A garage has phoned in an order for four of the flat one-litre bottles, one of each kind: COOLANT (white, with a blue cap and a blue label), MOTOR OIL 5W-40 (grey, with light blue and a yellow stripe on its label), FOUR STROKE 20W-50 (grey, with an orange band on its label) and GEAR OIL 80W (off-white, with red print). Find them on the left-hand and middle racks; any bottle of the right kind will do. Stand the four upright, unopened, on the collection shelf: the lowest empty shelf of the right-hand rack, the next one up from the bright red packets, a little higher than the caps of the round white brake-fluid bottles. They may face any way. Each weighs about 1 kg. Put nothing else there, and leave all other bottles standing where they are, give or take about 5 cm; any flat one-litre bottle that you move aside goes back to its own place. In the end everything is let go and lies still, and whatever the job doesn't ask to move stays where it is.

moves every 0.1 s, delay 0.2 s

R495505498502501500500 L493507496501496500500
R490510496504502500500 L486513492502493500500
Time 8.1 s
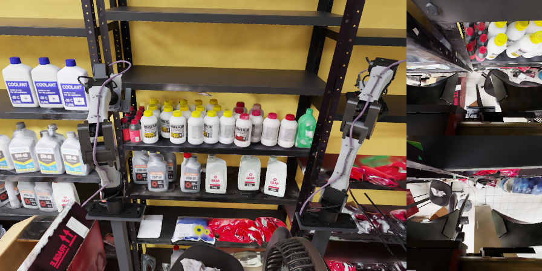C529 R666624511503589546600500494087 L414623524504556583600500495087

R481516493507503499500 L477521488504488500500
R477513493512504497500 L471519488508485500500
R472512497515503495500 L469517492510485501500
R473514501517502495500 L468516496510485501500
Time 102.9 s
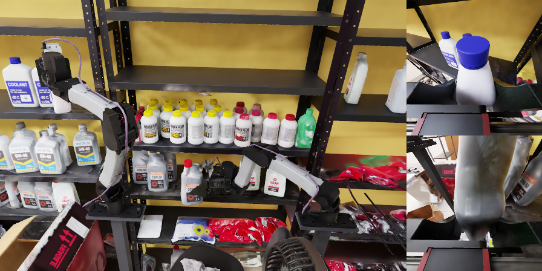C529 R489720519400503495496505600058 L355585522454493589589503546058

R538490460498489494490 L531525484495506492490
R542492467497492494490 L533525491495507491490
R546494473497494494490 L531529494495506490490
R549494479496496494490 L526533499493506489490
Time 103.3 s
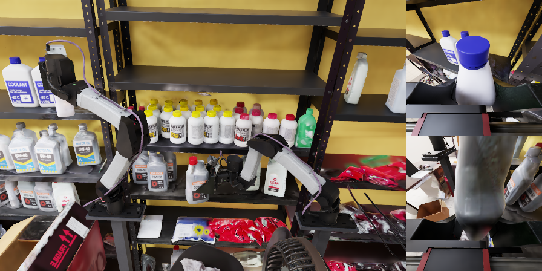C529 R496709509401504484484503599058 L367583512458493591590505542058

R549495481496497494490 L521537502492506487490
R549495482495498495490 L520539507491508486490
R548496480495499495490 L520539509491508487490
R548498480494499494490 L521536511491510488490
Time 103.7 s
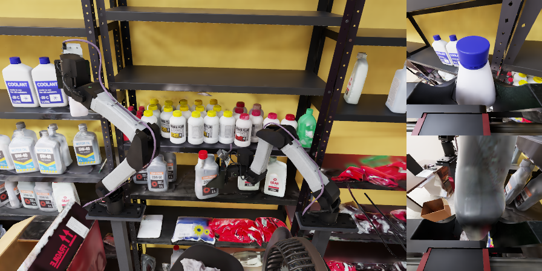C529 R508698507402505483483500599058 L384581508466491594594507535058

R547500480493499494490 L521534512491511489490
R547500482493500494490 L519533514491513490490
R547503483491501494490 L518532516490514490490
R548505483490502493490 L520531518490517491490
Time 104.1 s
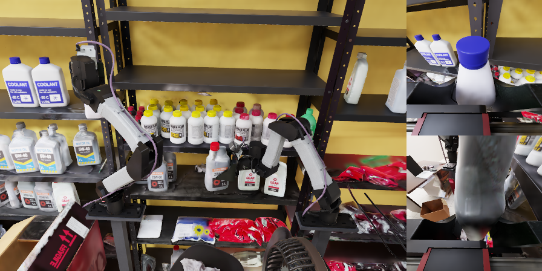C529 R519687507401503486486496599058 L399582507480492598598506521058

R547506482489502493490 L521529519490518492490
R546508482489503493490 L523527520490520493490
R545510482487504492490 L524526520490521494490
R545515483485505492490 L525525520490522495490
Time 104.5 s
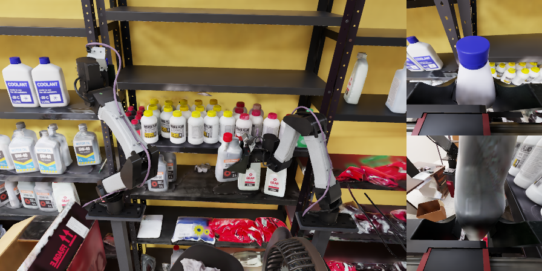C529 R531675508400500492492490599058 L413583506500493600600506501058

R545519483482506491490 L527524519490522496490
R545522485480507491490 L527524520490523496490
R545525485478508491490 L528525520489523497490
R544526486477508491490 L527525522489522497490
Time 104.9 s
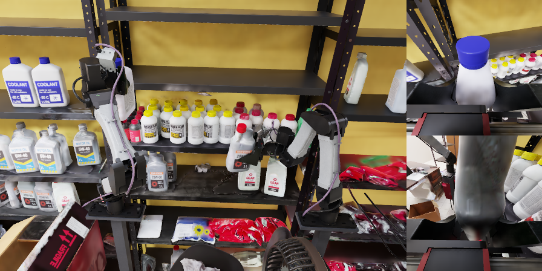C529 R543663508400497499499483599058 L428583505527493596596508474058

R544528486476509492490 L527525524489522498490
R542529487474510493490 L528526526488523498490
R542531487473511494490 L528526530488522499490
R541532488472512495490 L529526533489522500490
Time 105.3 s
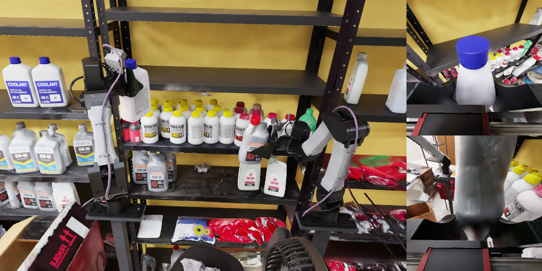C529 R557653509400496509509479597058 L442584501553493585585508448058

R540533490470513496490 L532525533490522500490
R539533491469514498490 L535525531491522501490
R538534493468515500490 L539526530491523502490
R538536495467516501490 L542528529490523502490
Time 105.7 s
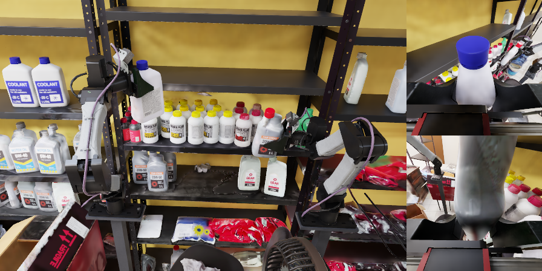C529 R570644508403495522523475594058 L454584499574494567567508426057

R538536497466516503490 L544529530490522503490
R539536499466518505490 L545529529490520503490
R539534501466519507490 L547528526491519503490
R539531503467520510490 L549527524492518504490
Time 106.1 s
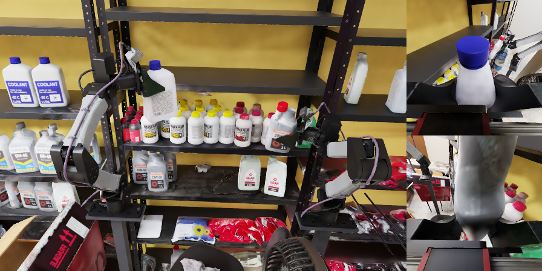C529 R583637507408494539539473588058 L466584498590495543544507410057

R539527504468520511490 L550526521493518504490
R541523506469521513490 L551523518494517504490
R542519507471522514490 L552521517495515503490
R543514508473523515490 L553517515497514503490
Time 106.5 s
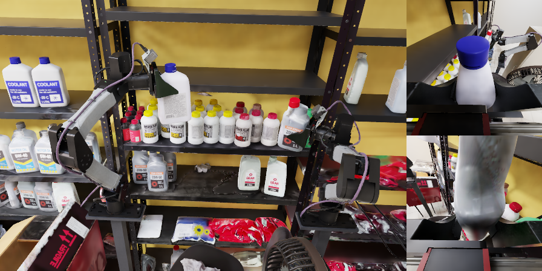C529 R595633506418494557557475579058 L480587498597498522522504403057

R544513509475524517490 L553515512498514502490
R546513510476524518490 L554513512498513502490
R549514511477525520490 L554515512498512502490
R552514512478526521490 L555517511497511503490
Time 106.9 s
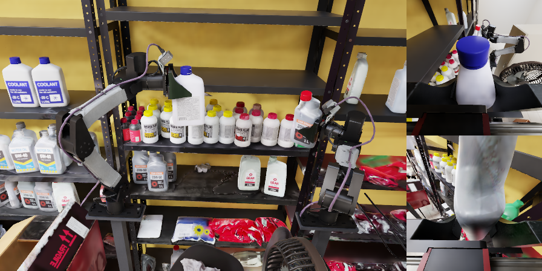C529 R606626505433494574573476564058 L494588496600499504504503400057

R554514512480527522490 L556519509497510503490
R557513513481527523490 L557519508497509503490
R560512513483527524490 L557520507497509503490
R562512514484526524490 L557520507497508504490
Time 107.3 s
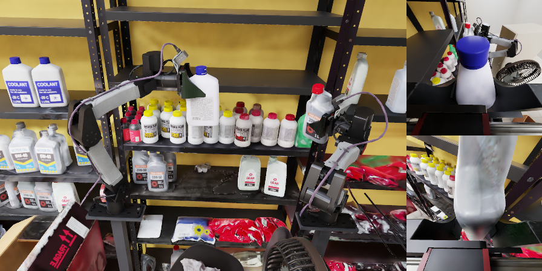C529 R618619504450493587585477547058 L508588494599498489489504401057

R564513514486525524490 L558521507497507504490
R567515515486524525490 L558522506497506504490
R571517516487524526490 L559524505497505504490
R573516515489523526490 L557525506497503504490
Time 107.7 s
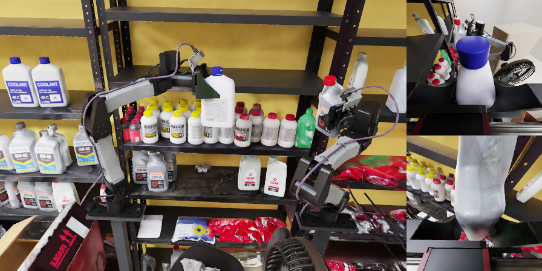C529 R628611504468491594593476529058 L522588491597498477477504403057

R573515514490522525490 L555525507497502504490
R573514513492520524490 L548525509497500504490
R573511513493519522490 L542524510497499504490
R573510512495518521490 L532524512497498504490
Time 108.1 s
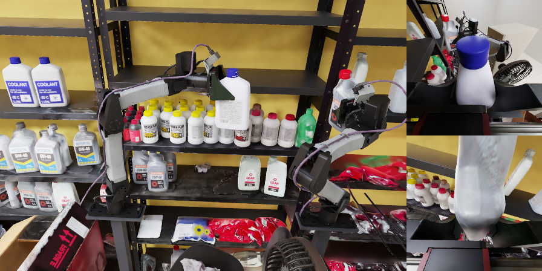C529 R642607506484491598597482514058 L535588488595498468468504405057

R573509511496518519490 L525523513497497504490
R573507510497517517490 L520523514497497504490
R573506510497516516490 L519523514497497504490
R575506509498515516490 L519523514497497504490
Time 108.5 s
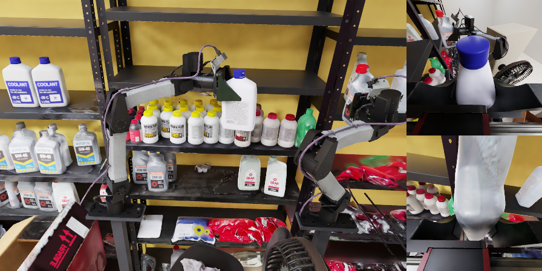C529 R656603508497491600599488502058 L539589488594498466466504406057

R575508508498515516490 L519523514497497504490
R562515507498513517490 L517523513497497505490
R559517507498512517490 L513519510497497504490
R556518507498510516490 L507510505498498502490
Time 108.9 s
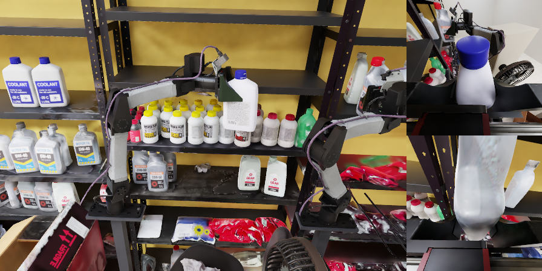C529 R669596510505489599599488493058 L541591489594498467467503406057

R559517507498510516490
R554521506498510516490 L497496495
R550524505498510516490 L497496494
R548525506498509516490 L496496495
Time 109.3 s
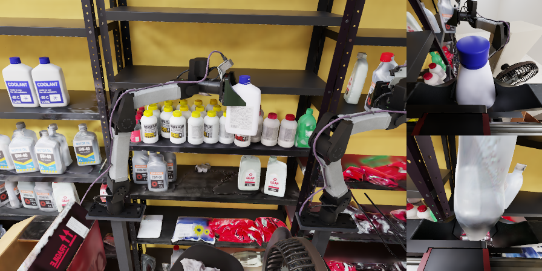C529 R676592510509488599599488490058 L545596493596501471471500404057

R548524506498509516490 L496496497
R549524505498509516490 L496496497
R548526504498509517490 L496496498
R547527504498509517490 L496496499
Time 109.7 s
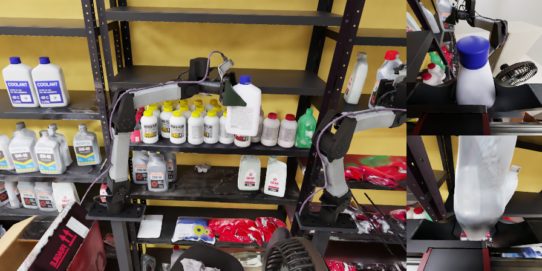C529 R680591511510487599599488488058 L545596492595501470470499405057

R547527505498509517490 L497496499
R546527505498509516490 L497496499
R544528505498509516490 L497496498
R542530504498509516490 L497496498
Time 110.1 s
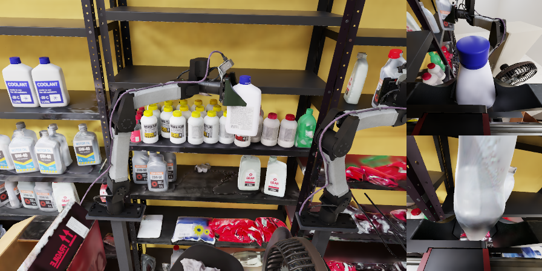C529 R683589511511487598598488487058 L545596492595501470470499405057

R541531504498509517490 L497496498
R540531504498509517490 L497497498
R540531504498509517490 L497497498
R540531504498509517490 L498498499
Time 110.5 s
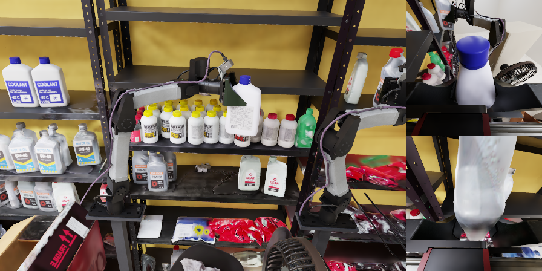C529 R683589511511486598598488487058 L545596492595501470470499405057

R538530504498508515490
R530527503498506513490
R519520502498504510490 L502501501
R507512501498501506490 L502501501
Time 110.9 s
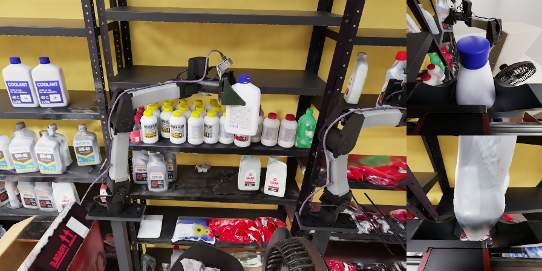C529 R690593512518488598598495482058 L544595491595500469469500405057

R498504501 L502501501
R495500501 L502501502
R495498501500497498490 L502501502
R495497501500497498490 L501500502
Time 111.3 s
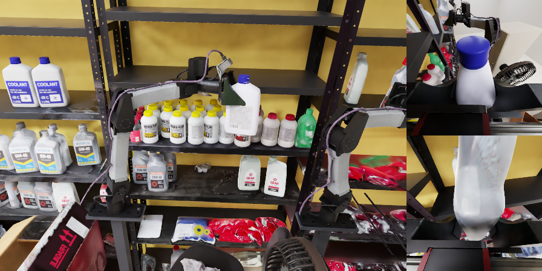C529 R695597512523492597597503477058 L544595491595500469469500405057

R495498501500497498490
R497497511500497498490
R500496520501498497490
R504495529501498496490
R507497534502500496490
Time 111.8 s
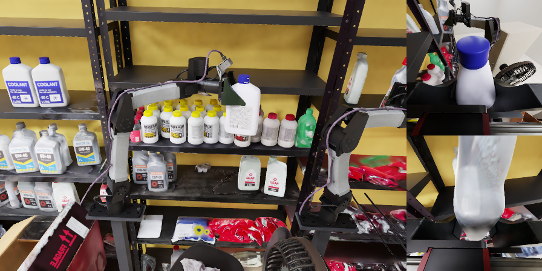C529 R694597513522492597597503478058 L544595491595500469469500405057

R511496533502502496490
R515494531502504495490
R516490530503505493490
R515487530503505492490
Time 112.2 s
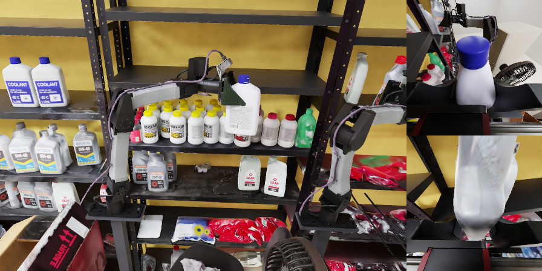C529 R694599524517493598598505483058 L544595491595500469469500405057

R513487530502505493490
R512486531502504493490
R511486530501504493490
R511488530500504494490
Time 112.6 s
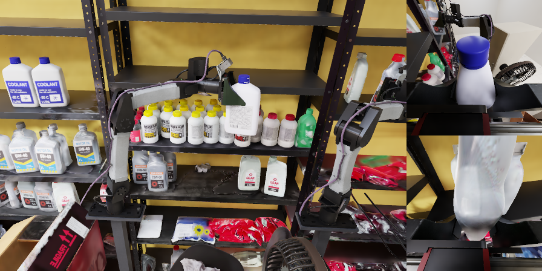C529 R697598534518492598598503482058 L544595491595500469469500405057

R511491530499504495490
R511492531499504496490
R511493531499503497490
R510493530499503497490
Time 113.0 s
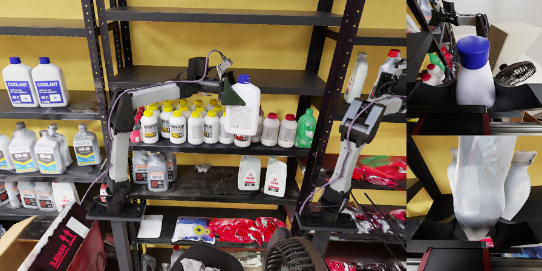C529 R699596544519493598598501481058 L544595491595500469469500405057

R509497526499503496490
R507500522500503495490
R504504514500502496490
R502505508499502497490
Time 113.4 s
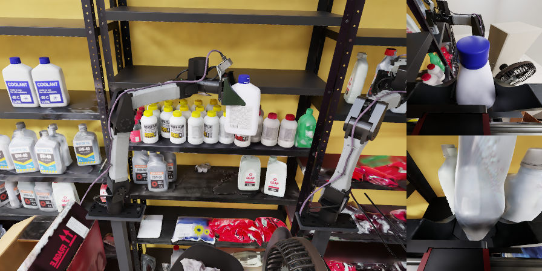C529 R702598554520497598598502480058 L544595491595500469469500405057

R501507503499501498490
R500508502499501498490
R499512502499500499490
R499517502498500500490
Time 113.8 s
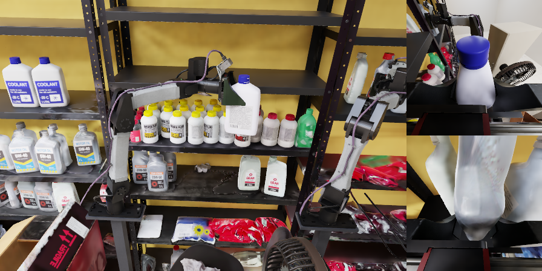C529 R703603556521501598598503479058 L544595491595500469469500405057

R499521502497499501490
R499524503497499501490
R499523503497499501490
R499522503497499501490
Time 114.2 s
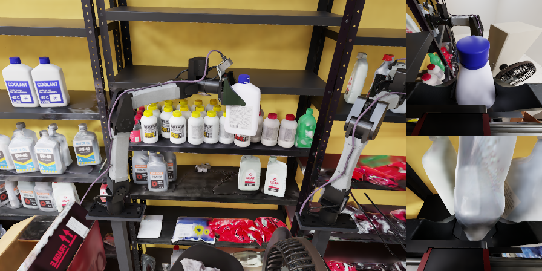C529 R703605556522503598597505478058 L544595491595500469469500405057

R499522503497499501490
R499525503496499502490
R500528503496499502490
R500529503496499502490
R499529503496499502490
R499528503496499502490
R499528503496499502490
R499528503496499503490
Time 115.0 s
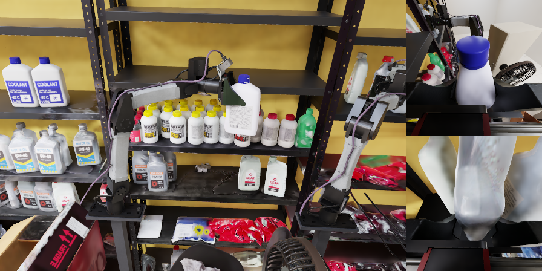C529 R703606556522504598597505478058 L544595491595500469469500405057

R499528503496499503490
R499528502495499503490
R499527501494500504490
R499527501494500505490
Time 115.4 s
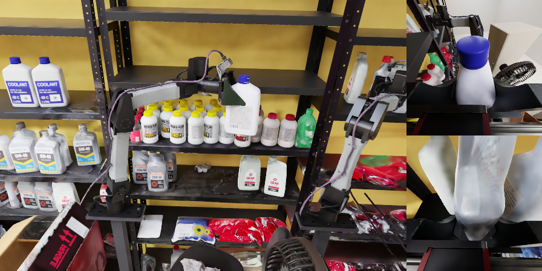C529 R704606556522502598598503478058 L544595491595500469469500405057

R499526501494500506490
R499526500494500507490
R499526500493500507490
R499525500493500507490
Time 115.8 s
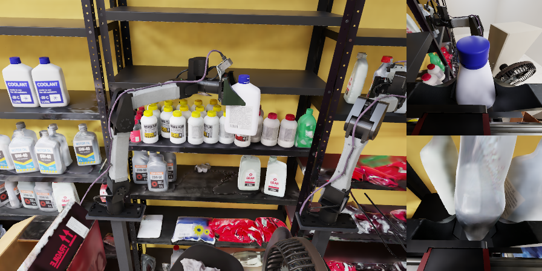C529 R703606556521500598598501479058 L544595491595500469469500405057

R500525500493500508490
R499525500493500508490
R499524500493500508490
R500523500494500507490
R500522500494500507490
R495500499499499502530
R491478498504497496530
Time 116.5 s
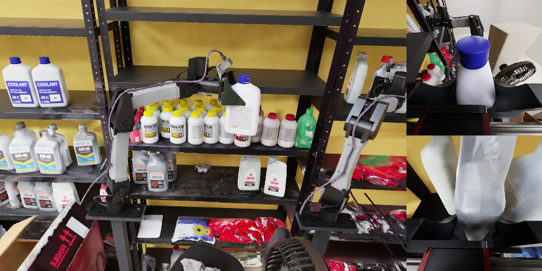C529 R703606556521500598598501479058 L544595491595500469469500405057

R491473498505497495527
R491458498509497492500
R489458488510498491500
R487458477509498491500
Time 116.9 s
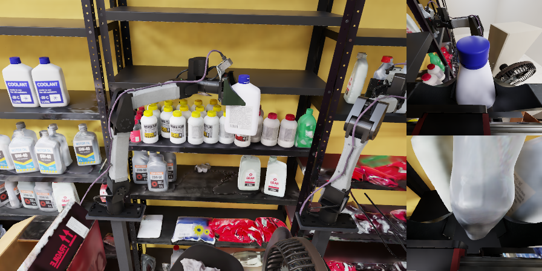C529 R703610556521504598598503479086 L544595491595500469469500405057

R484458464509498491500
R482452456510497490500
R482452450511497489500
R481455451510496489500
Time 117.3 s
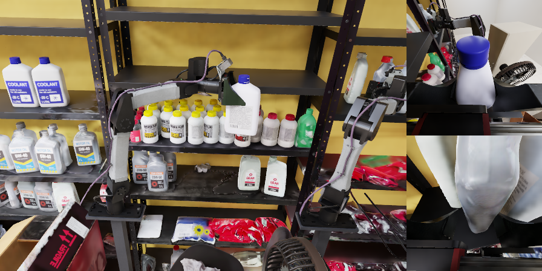C529 R700611551521506598598505478086 L544595491595500469469500405057

R474458458509495490500
R468459462509495490500
R459460468508495490500
R455462472507496490500
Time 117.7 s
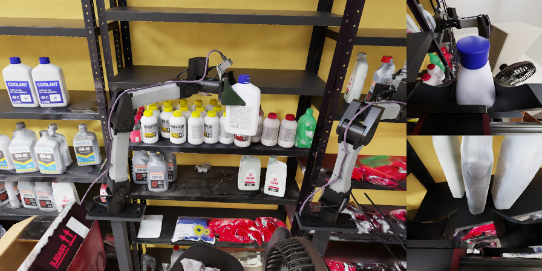C529 R698610536523504597597504477086 L544595491595500469469500405057

R452464477506496491500
R451470480505496493500
R452476483504496495500
R451480486503497496500
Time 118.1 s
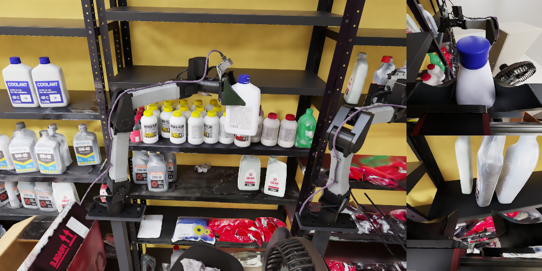C529 R686606527522501598598501478086 L544595491595500469469500405057

R452482487502497497500
R454483486502498497500
R456484485502498497500
R457486485502498497500
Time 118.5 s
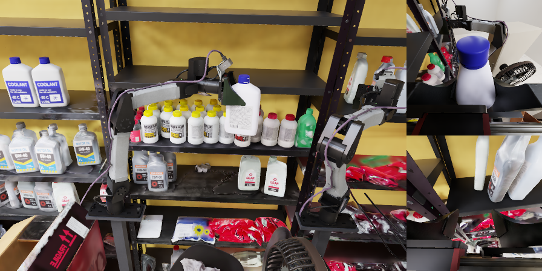C529 R670605523517503599599501483086 L544595491595500469469500405057

R457486486502498497500
R457486486503497497500
R458487485503496498500
R459487485503495498500
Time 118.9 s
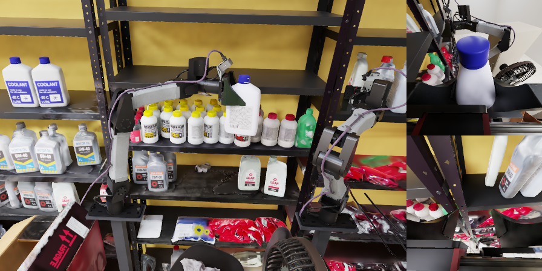C529 R656606520512505599599501488086 L544595491595500469469500405057

R459486485503494498500
R458487485503493498500
R458487484503492498500
R459487484504491498500
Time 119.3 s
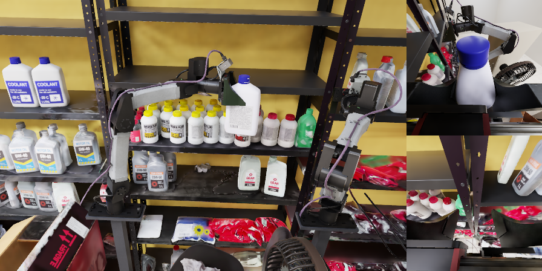C529 R642608516503508600600502497086 L544595491595500469469500405057

R459487484504490498500
R459487483504488498500
R459486483505487498500
R460487483505486499500
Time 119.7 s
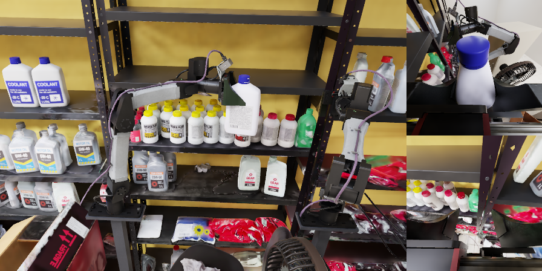C529 R627609511490509599600501510087 L544595491595500469469500405057

R459485482506484499500
R459483481506483499500
R458482480507482499500
R457481478508481500500
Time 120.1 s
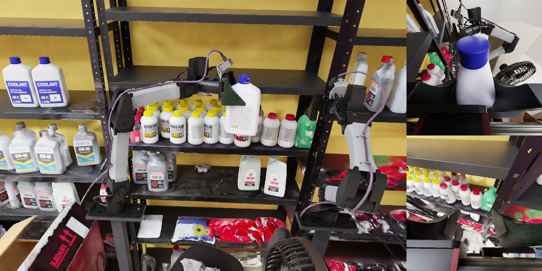C529 R614611507473512596596502527087 L544595491595500469469500405057

R458479477509480500500
R461479477509480501500
R462480476509480501500
R460480474509478502500
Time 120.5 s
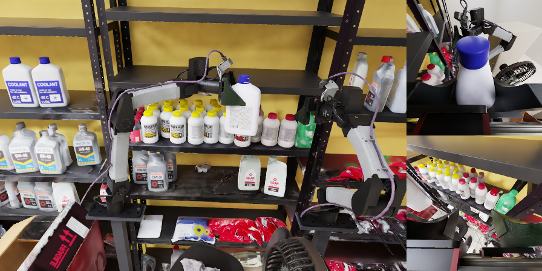C529 R599611501452512587587502548087 L544595491595500469469500405057

R460478472510477503500
R461477473510477504500
R460476473510476505500
R458473474511475506500
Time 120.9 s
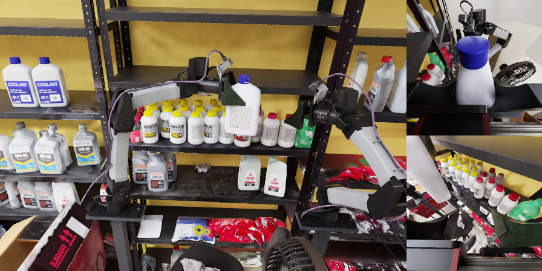C529 R587613494433513573574502567087 L544595491595500469469500405057

R471470482512482507500
R472468489512483508500
R473467492512484508500
R470467492511482508500
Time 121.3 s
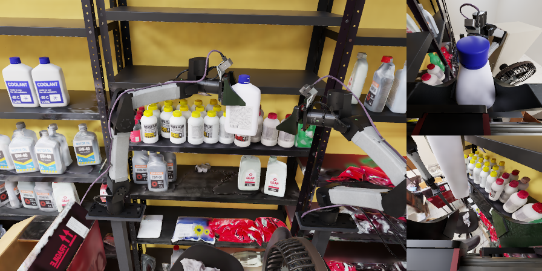C529 R576615487419514557558503582087 L544595491595500469469500405057

R477467492511485508500
R481466495511488509500
R483465495512488509500
R483466495511488509500
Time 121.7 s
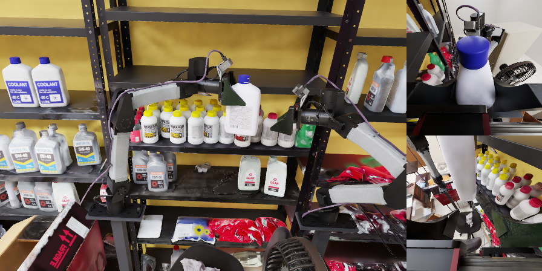C529 R570615487413514546547504588087 L544595491595500469469500405057

R484467496511489508500
R485467495511490508500
R486467495511490509500
R487466495511490509500
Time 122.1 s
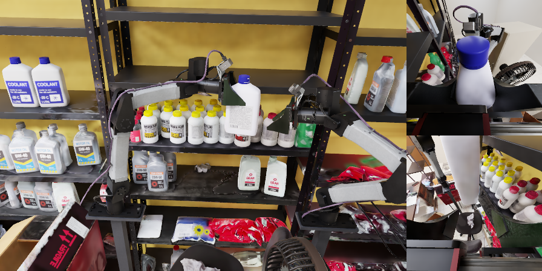C529 R566615487409513540541504591087 L544595491595500469469500405057

R488466496511491509500
R491467495510492508500
R494467494510494508500
R496466493511495508500
